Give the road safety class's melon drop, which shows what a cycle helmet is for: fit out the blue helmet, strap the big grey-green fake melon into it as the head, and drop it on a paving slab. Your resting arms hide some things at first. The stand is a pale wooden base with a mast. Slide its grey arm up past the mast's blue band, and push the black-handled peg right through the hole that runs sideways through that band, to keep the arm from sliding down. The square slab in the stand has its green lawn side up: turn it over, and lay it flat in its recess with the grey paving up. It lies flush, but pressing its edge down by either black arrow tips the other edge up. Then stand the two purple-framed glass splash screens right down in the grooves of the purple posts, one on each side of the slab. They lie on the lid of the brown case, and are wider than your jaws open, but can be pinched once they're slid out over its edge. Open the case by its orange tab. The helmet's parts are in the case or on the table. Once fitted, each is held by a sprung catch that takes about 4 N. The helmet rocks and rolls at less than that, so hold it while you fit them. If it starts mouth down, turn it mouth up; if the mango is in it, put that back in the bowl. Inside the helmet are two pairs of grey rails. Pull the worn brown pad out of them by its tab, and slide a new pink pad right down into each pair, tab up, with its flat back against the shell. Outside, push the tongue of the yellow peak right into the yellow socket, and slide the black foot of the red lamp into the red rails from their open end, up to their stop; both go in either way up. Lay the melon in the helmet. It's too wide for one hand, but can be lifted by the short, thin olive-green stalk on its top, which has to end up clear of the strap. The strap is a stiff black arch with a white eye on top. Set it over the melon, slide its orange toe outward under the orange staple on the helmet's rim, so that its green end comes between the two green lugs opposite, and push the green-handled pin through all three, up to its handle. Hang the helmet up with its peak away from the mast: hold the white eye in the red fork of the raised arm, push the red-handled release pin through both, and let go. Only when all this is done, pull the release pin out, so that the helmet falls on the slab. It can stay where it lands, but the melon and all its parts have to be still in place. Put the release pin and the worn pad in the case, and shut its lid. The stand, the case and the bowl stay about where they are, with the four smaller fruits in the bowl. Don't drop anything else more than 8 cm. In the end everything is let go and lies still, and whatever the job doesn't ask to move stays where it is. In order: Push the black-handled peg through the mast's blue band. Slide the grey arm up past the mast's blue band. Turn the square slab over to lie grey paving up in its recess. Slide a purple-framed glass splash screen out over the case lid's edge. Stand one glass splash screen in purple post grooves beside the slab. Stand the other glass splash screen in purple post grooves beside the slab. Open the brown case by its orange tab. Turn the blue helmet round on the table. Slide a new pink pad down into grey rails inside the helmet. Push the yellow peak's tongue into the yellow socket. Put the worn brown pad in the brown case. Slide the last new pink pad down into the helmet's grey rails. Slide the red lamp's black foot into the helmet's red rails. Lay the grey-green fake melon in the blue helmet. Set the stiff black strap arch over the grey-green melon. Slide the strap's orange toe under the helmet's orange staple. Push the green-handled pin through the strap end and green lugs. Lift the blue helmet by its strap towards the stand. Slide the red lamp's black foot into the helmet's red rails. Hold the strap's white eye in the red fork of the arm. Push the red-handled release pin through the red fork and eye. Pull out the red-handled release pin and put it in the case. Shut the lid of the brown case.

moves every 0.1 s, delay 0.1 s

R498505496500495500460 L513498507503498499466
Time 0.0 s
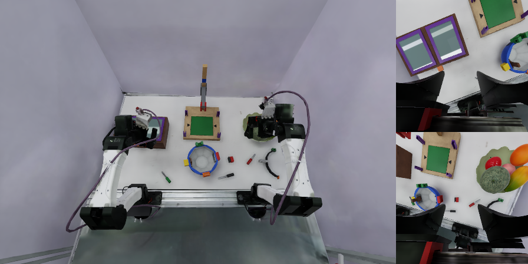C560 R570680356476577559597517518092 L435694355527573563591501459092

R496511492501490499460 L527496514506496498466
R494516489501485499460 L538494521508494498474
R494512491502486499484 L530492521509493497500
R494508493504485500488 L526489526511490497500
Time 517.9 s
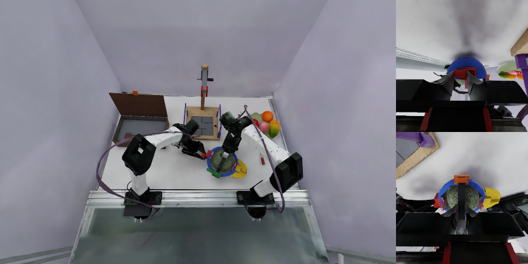C560 R540710344504599513588503452018 L509727342543588480547497588033

L496503495
L496503495
L496502495
L497502496
L497502497
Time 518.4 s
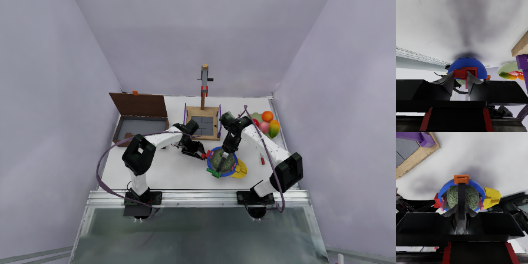C560 R540710344503599513588503452018 L509727341542588479548498588033

L498501498
hold
hold
hold
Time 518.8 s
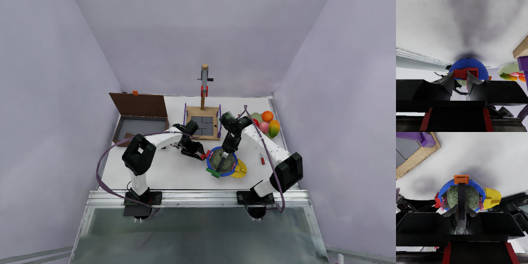C560 R540710344503599513588504452018 L508728340541588478548499588033

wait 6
L502499504
L504499507
L506499510
L507499514
L509499517
L510500519
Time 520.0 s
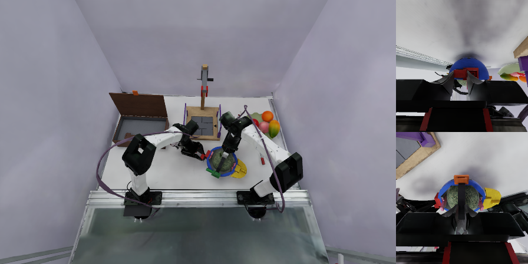C560 R540710344503599513588503452018 L508727340541588478549500587033

R500500498499500500490 L511500521502498498490
R499500496498499501490 L511499521503498497490
R498500494496498502490 L512498523505498496490
R498500492495498502490 L514497526506498495490
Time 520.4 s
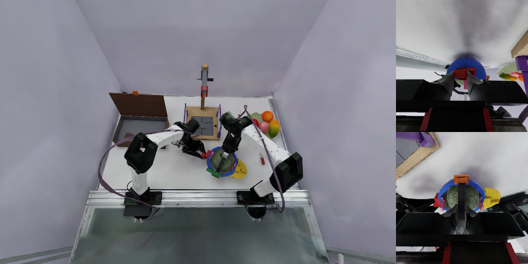C560 R540710344503599513588503452018 L509727343541588478549500587033

R497500489494497502490 L516496528507497494490
R496500487494497503490 L517495530508497493490
R496500486493496503490 L518494530509497493490
R496499484492496503490 L519493533510497492490
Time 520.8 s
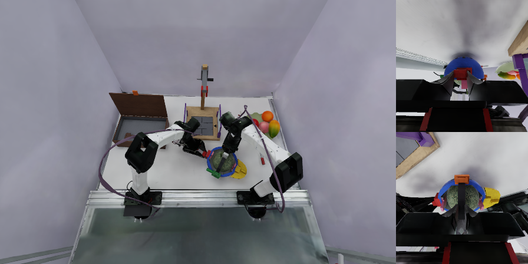C560 R540710344503599512588503452018 L510727344542588479549498587033

R496500484492496503490 L519493533510497492490
R496500485492496503490 L519493533510497492490
R497500489494497502490 L515496528507497494490
R498500493496498502490 L512497523505497496490
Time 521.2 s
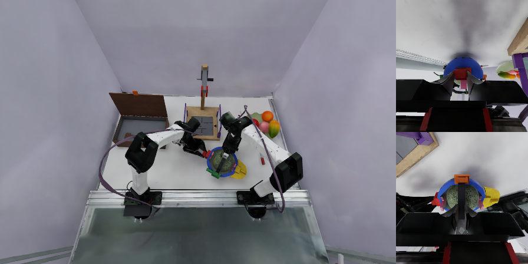C560 R540710343503599511588503452018 L511726345543588480549496587033

R499500496497498501490 L508499517502498498490
R498500496498498501490 L508499516502498498490
R499500497 L506500513501498499490
R499500499499499501490 L504501511500498499490
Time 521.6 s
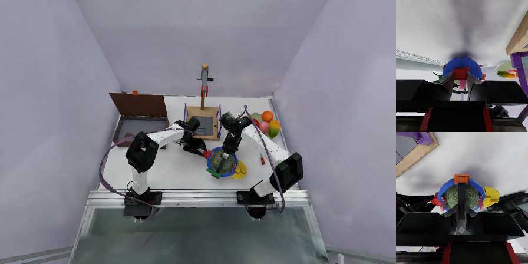C560 R540710343503599511588503452018 L511726345543588480549496587033

R499500501500499500490 L503502509499498500490
R499500502501499500490 L502503507498498501490
R499500504 L500504504497499501490
R500500504 L501504505
R500500504 L501504506
R499500504 L501504506
R499500503 L502503505
R499500503 L502503506
R499500503 L502503505
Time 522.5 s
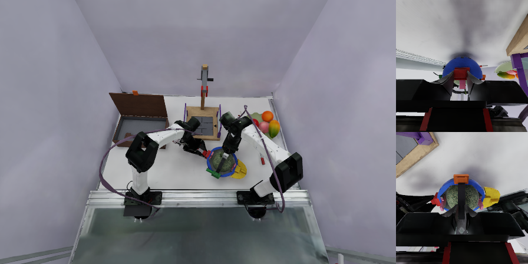C560 R540710343503599511588503452018 L511727345543588479549497587033

R499500503 L502503505
R500500503 L501502504
R500500503 L502502504
R500500502 L502502504
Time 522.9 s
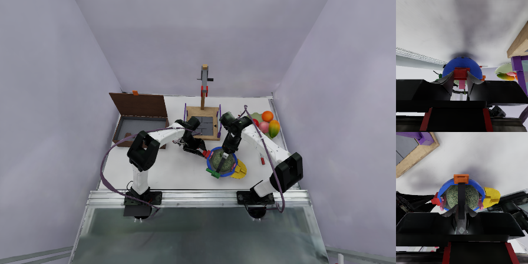C560 R540710343503599511588503452018 L511727345542588476548500588033

R500500502 L502501504
L502501504
L502500503
L502500503
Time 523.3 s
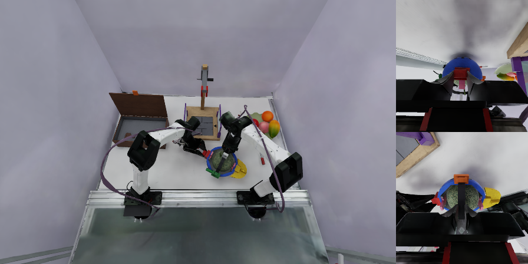C560 R540710344503599512588503452018 L511727346542588476548501588033

L502500503
L502500503
L502500503
L502500503
L502500502
L501500502
L501500502
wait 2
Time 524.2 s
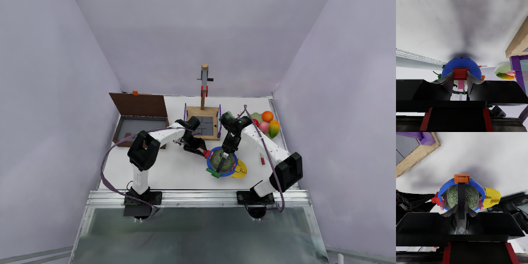C560 R540710344503599512588503453018 L511727347543588478548499588033

L499500498
L499500498
L499500498
L499500498500500501515
L499500498500499501515
L499500498500499501515
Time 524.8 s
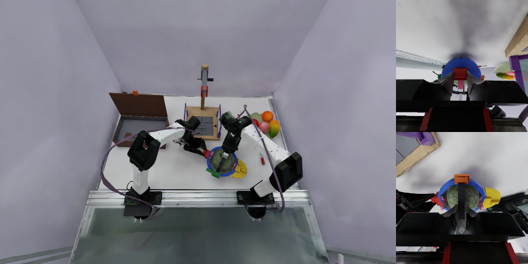C560 R540710344503599512588503453018 L511728347542588479548498588039

L500498497
R497500501 L500497495497500499500
R497500501 L500497494497500499500
R498500501 L500497494497501499500
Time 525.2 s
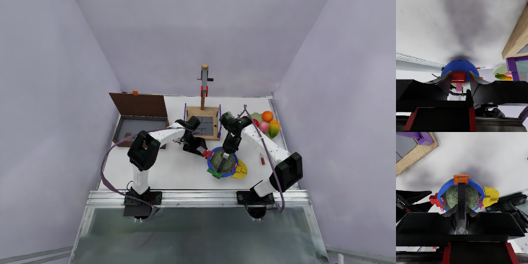C560 R541710344504599511589501454018 L511728348541589481547497588047

R498500501 L500497494497501499500
R498500501 L500497495
R498500501 L496488497
R498500501 L492480500
R498500501 L488472504
R498500501 L486465508
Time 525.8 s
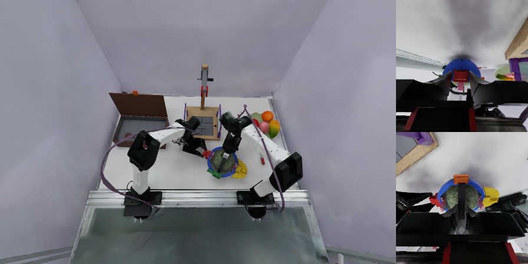C560 R541710344504599511589501454018 L510727347540589477547502588047

R498500501 L488464502510505500500
R498500501 L491467493517509503500
L492471485523513506500
L492478482527514508500
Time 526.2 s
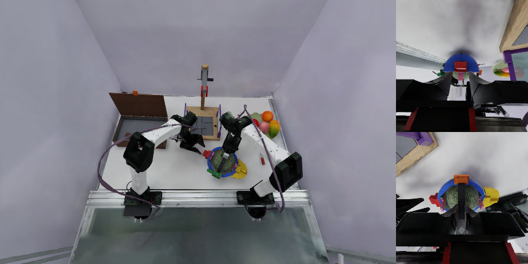C560 R541710344504599511588502453018 L507717347540590484549494587047

L491485481527515511500
L488491483527514512500
L489491489529514512500
L488491490529513512500
